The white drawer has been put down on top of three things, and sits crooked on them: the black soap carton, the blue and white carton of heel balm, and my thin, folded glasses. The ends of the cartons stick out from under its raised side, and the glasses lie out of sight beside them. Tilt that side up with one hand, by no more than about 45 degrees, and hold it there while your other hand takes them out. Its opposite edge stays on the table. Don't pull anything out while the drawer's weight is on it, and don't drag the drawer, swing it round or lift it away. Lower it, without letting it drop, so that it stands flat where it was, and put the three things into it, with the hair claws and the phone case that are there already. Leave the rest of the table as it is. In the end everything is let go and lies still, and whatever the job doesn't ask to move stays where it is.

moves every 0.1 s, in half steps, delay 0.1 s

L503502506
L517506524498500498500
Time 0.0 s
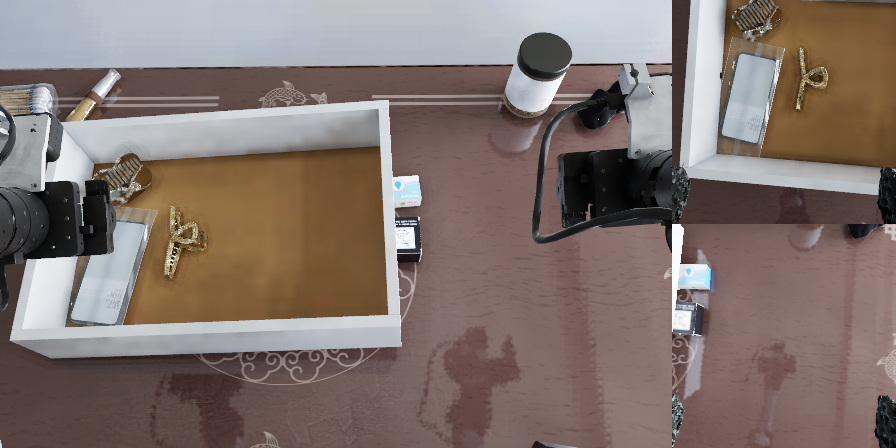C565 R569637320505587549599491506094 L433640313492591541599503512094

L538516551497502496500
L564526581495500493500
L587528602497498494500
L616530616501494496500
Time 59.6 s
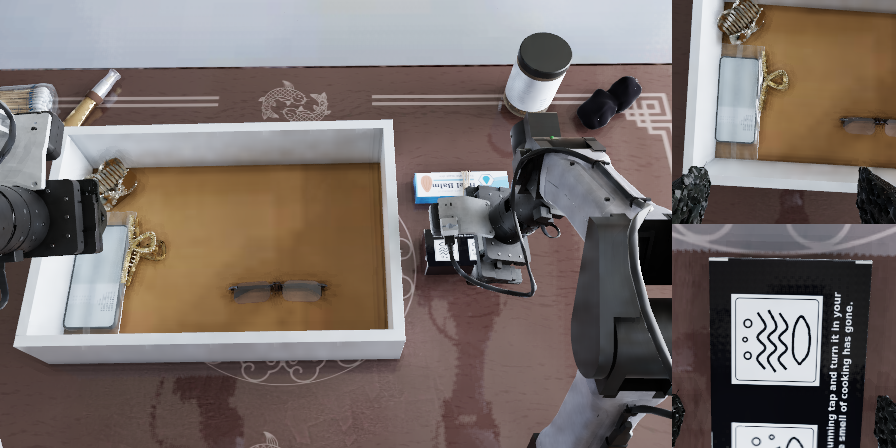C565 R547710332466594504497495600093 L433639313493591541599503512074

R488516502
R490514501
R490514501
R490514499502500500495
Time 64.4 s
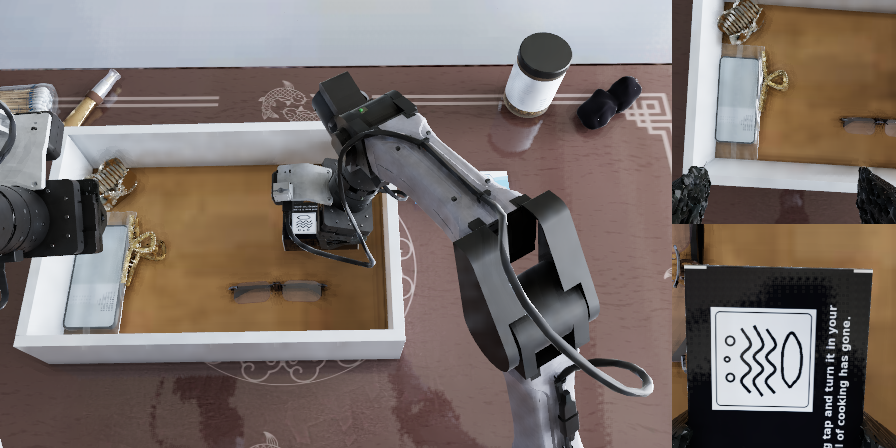C565 R495699337466594500497499600057 L433639313493591541599503512074

R492542527510502497500
R492536527510502497500
R493532525510502497500
R495526524510502497500
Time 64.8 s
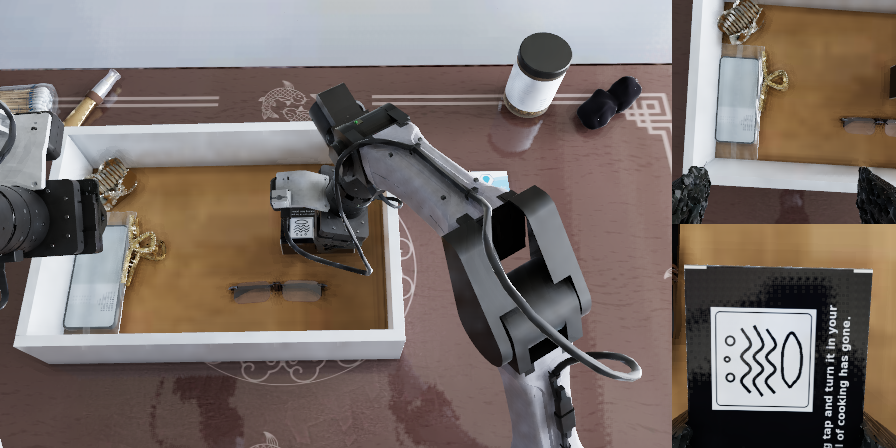C565 R494705337466594500498499600057 L433639313493591541599503512074

R497524522510500497500
R499522522510500497500
R501524522508502497500
R501520520508502497500
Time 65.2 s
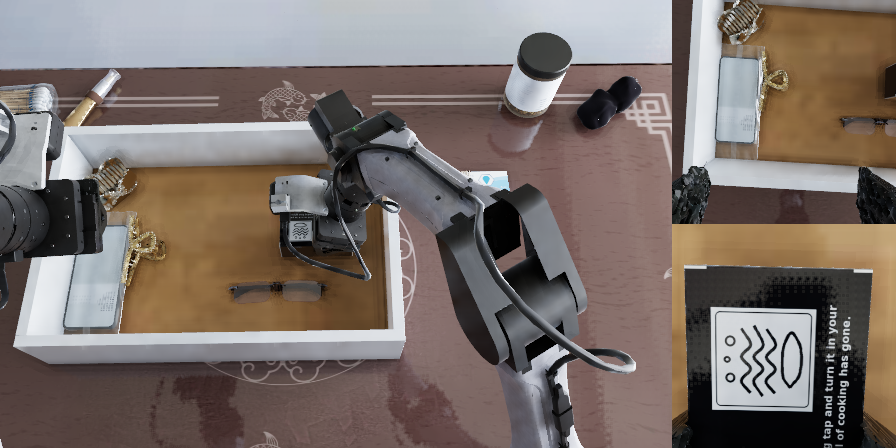C565 R494707338465594501498498600057 L433639313493591541599503512074

R501518520508502497500
R501516520508500497500
R499514520508500497500
R501512520508500497500
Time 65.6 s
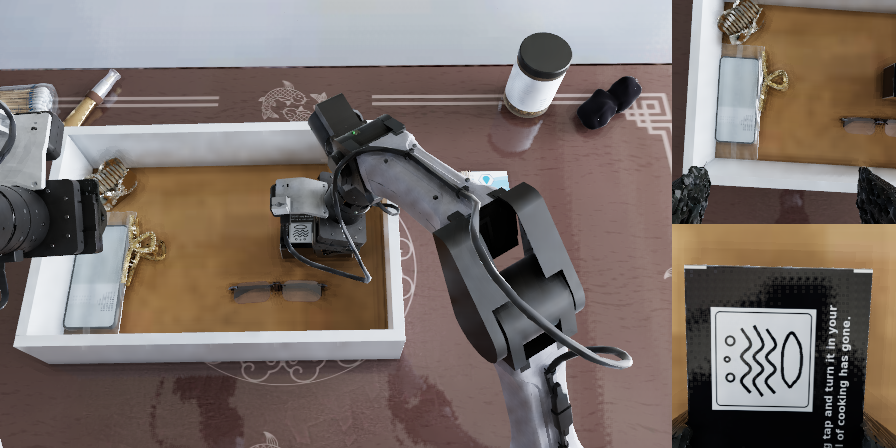C565 R494709338465594501498498600057 L433639313493591541599503512074

R502510518508500497500
R502508518508500497500
R502508518508500497500
R502506518508500497500
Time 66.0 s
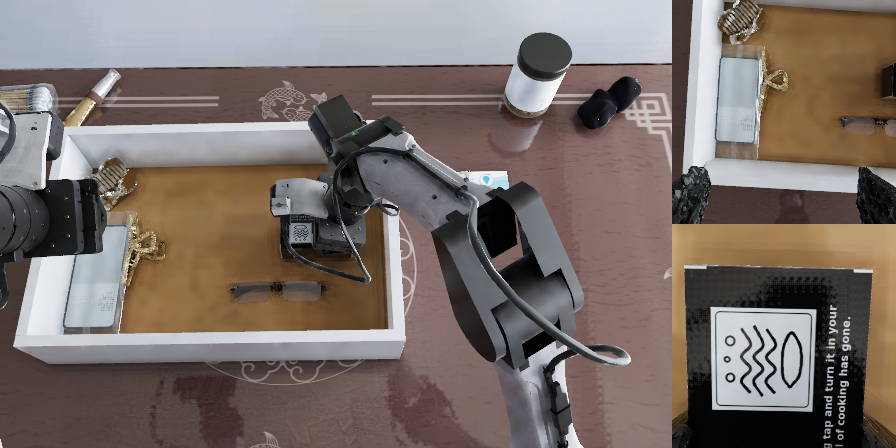C565 R493709338465594502498497600057 L433639313493591541599503512074

R502506516506500497500
R503504510
R501502508
R499498506
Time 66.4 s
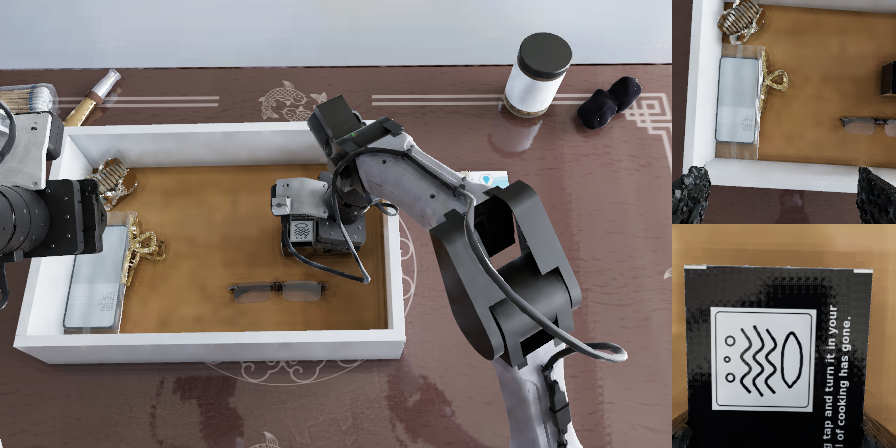C565 R494711339467594504498495600057 L433639313493591541599503512074

R499498506
R499498506
R499498506
R499498504
R499498504
R499498504
R499498504
R499498504
R499498504
R498498502
hold
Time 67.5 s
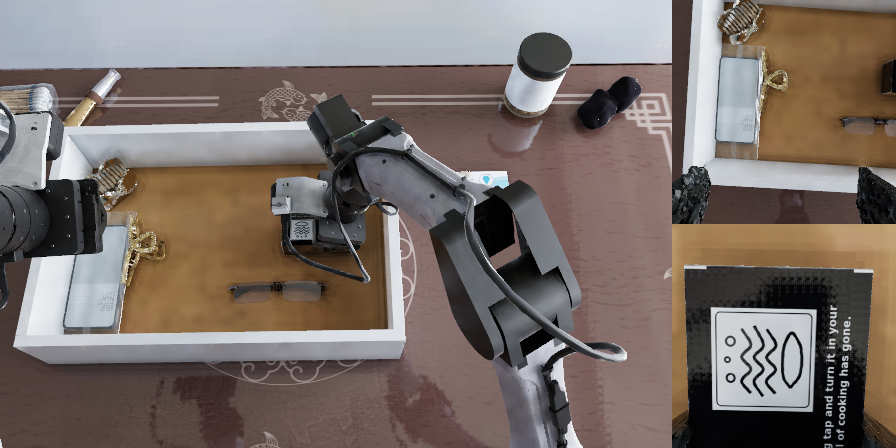C565 R494711340467594505498494600057 L433639313493591541599503512074

hold
hold
hold
R498498498500500502535
R498498498500500502535
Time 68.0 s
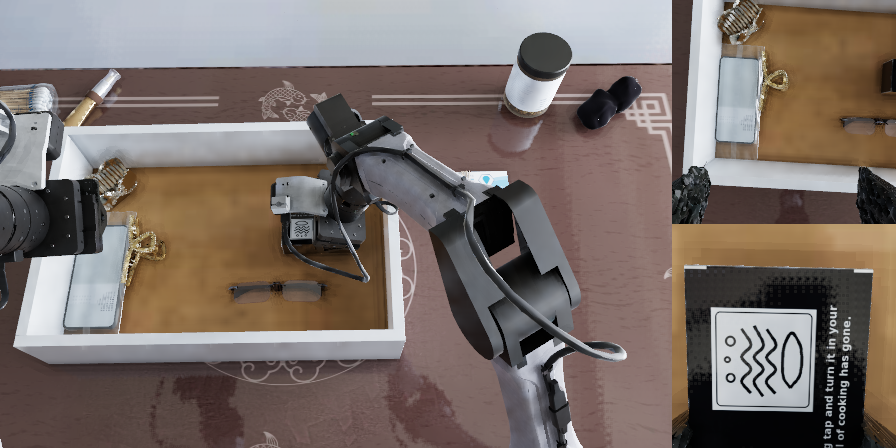C565 R494711340467594505498494600081 L433639313493591541599503512074

R498498498500500502520
hold
R501498496
R501498496
R501484496
R501468496
R501442496
R500418498
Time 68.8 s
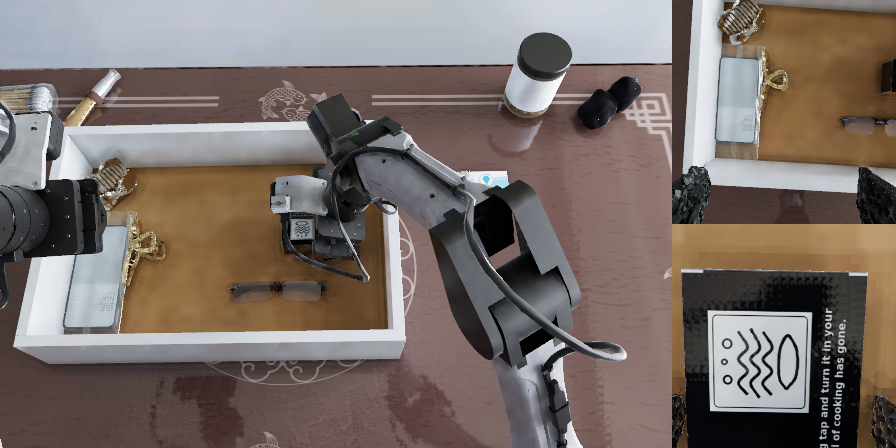C565 R493709341467594506498493600091 L433639313493591541599503512074

R515390496
R531370492
R547370492
R563378494
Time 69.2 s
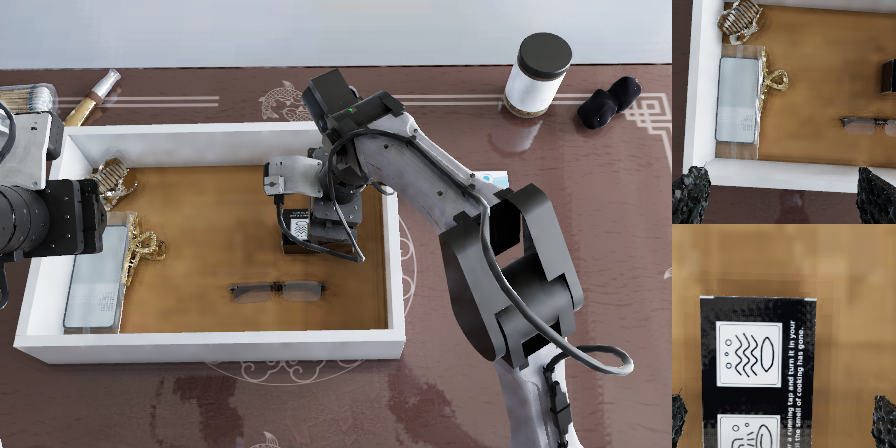C565 R493696344466594507498491600091 L433639313493591541599503512074

R580406492492500499500
R588430491490498497500
R592448492492496499495
R592456494494496499495
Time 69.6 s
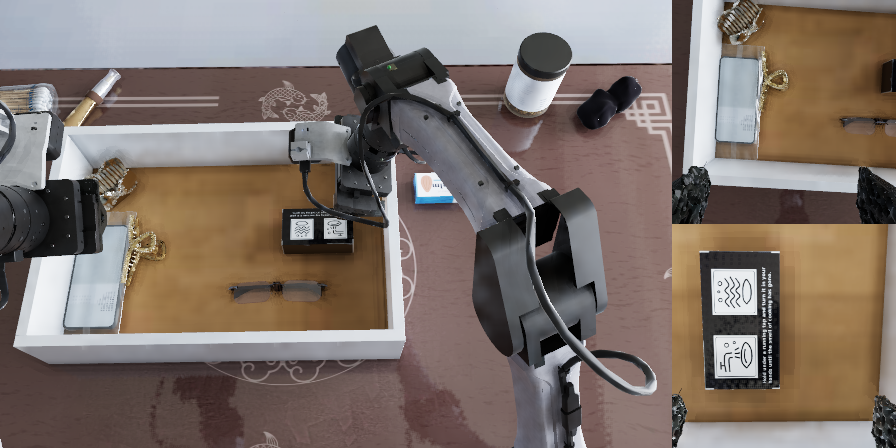C565 R505687349467594507500492600090 L433639313493591541599503512074

R591466496496494501493
R587466497498494502495
R585470501497494504500
R585476501498494502500
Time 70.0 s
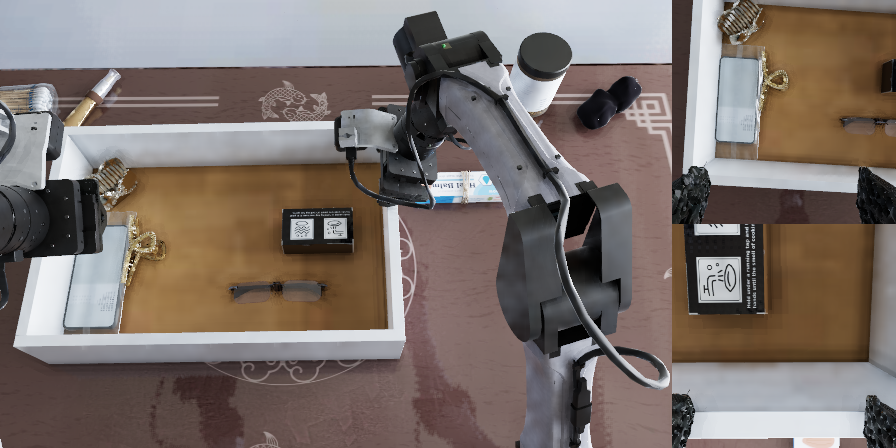C565 R521687353467594507501493600083 L433639313493591541599503512074

R585484501498494502500
R583494501496494501500
R579504500494494503500
R576512502492494503500
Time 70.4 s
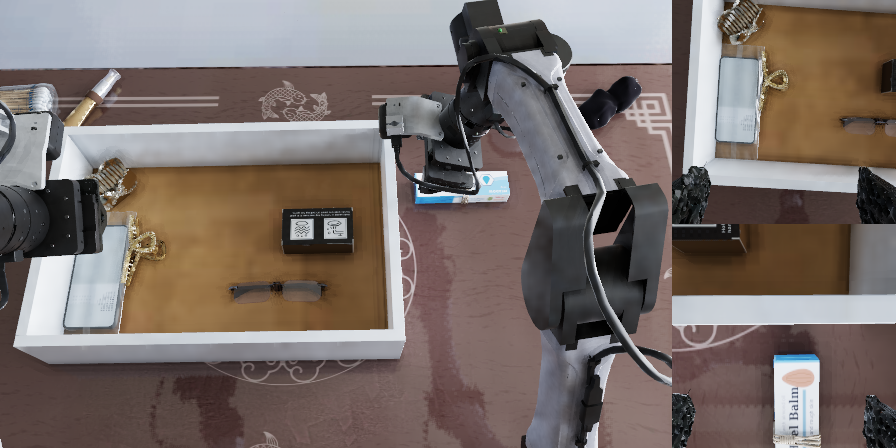C565 R533686357467594510501489599083 L433639313493591541599503512074

R573524499490494503500
R565526494488494502500
R550520488488494502500
R540512489490494503500
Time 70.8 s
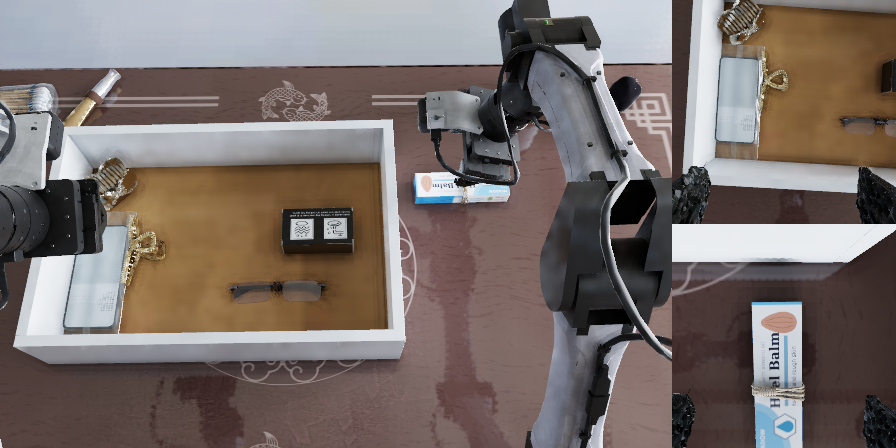C565 R546690361467594510501489599083 L433639313493591541599503512074

R532510486490494503500
R528510486489496505500
R527510481487496504500
R523508481487498504500
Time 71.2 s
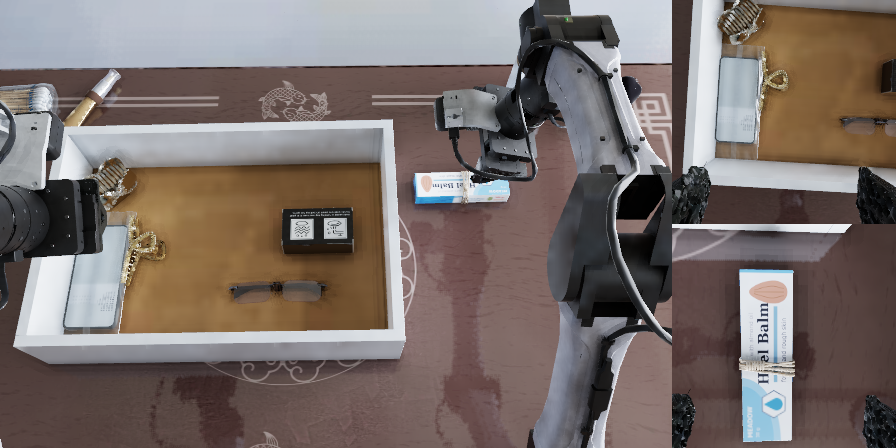C565 R550691362467594511499489599083 L433639313493591541599503512074

R517506480487498504500
R515506480487498504500
R515506480487498504500
R517508480485498504500
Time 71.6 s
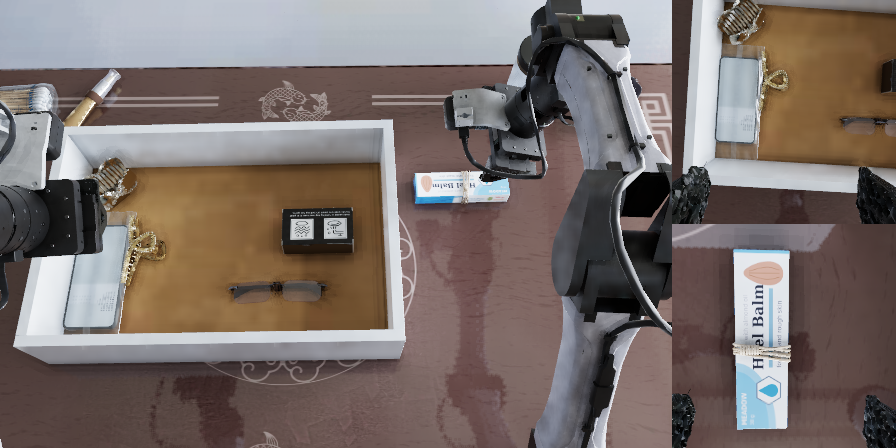C565 R553691363467594511499488599083 L433639313493591541599503512074

R513506477485500504500
R507506475485500504500
R502504472485500504500
R500504472487498504500
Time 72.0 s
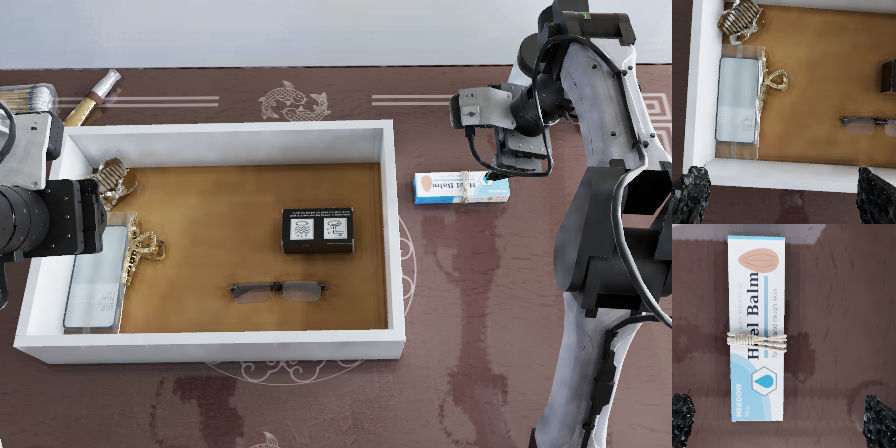C565 R554692364467594510498489599083 L433639313493591541599503512074

R500504472487498504500
R500502472487500504500
R499502474487500504500
R501504480490500503500
R500504486492500501500
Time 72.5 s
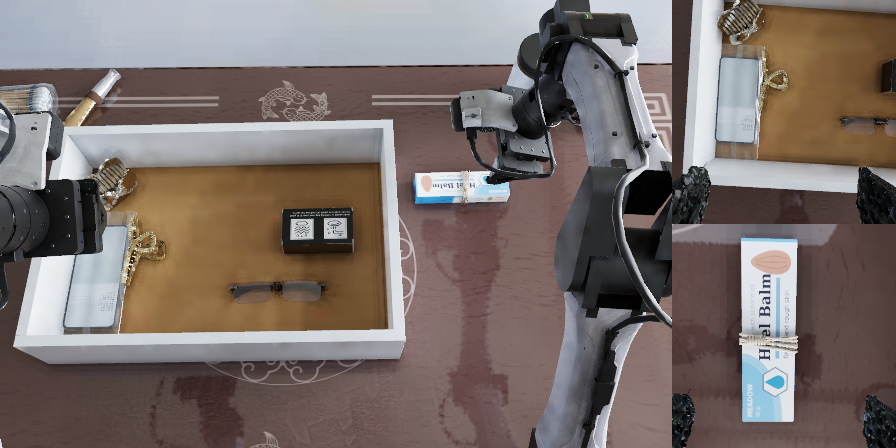C565 R554692361466594507498492600083 L433639313493591541599503512074

R499504494
hold
hold
R499496504
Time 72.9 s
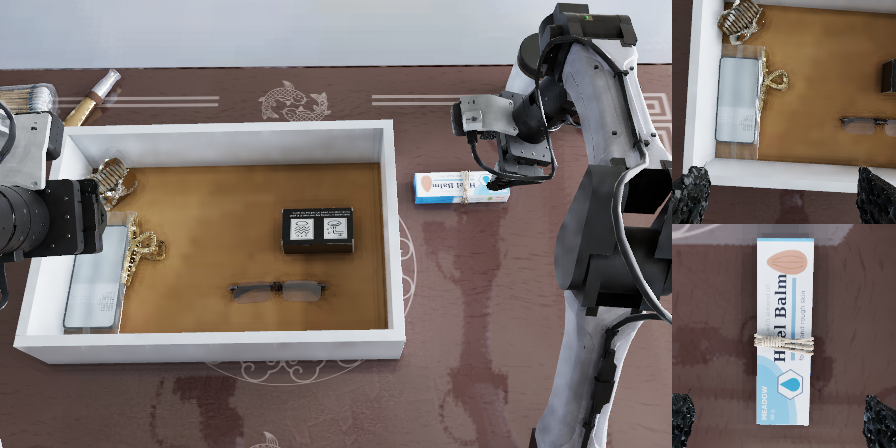C565 R554693360466594504498495600083 L433639313493591541599503512074

R499496504
R499496504
hold
hold
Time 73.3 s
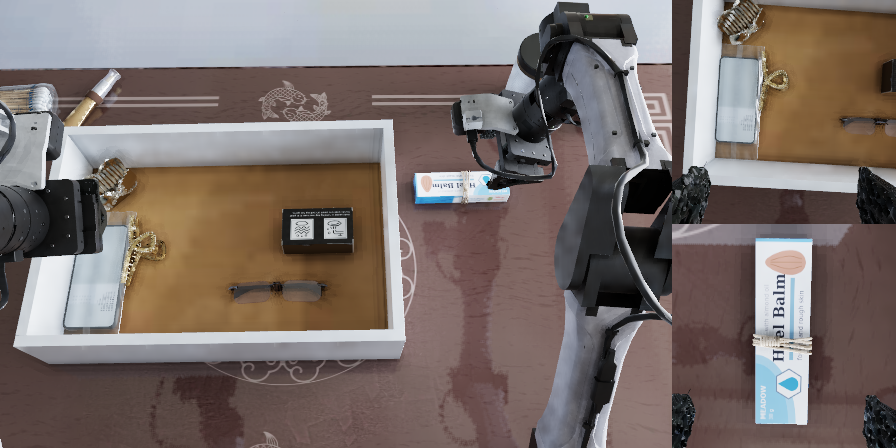C565 R554692360466594505498494600083 L433639313493591541599503512074

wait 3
R494526503502500500500
R489550509506500501500
R487568508
R486570514508500499500
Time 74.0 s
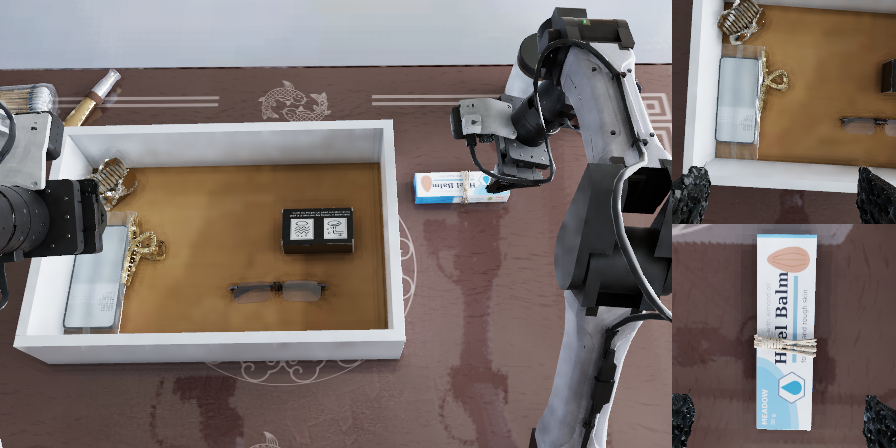C565 R554699358466594502498497600083 L433639313493591541599503512074

R485558522512500500500
R483556522512502500500
R486554516508502501500
R489550511506502501500
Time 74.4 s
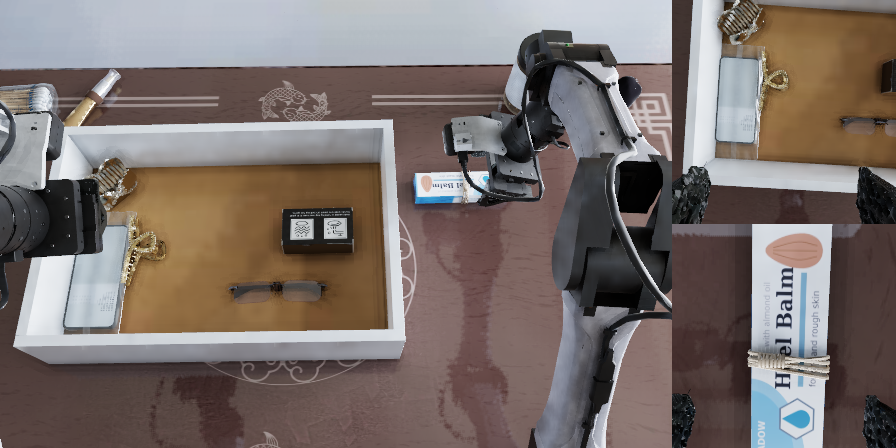C565 R553705359466594503498496600083 L433639313493591541599503512074

R491542511
R491538507504502501500
R491532507
R491528505
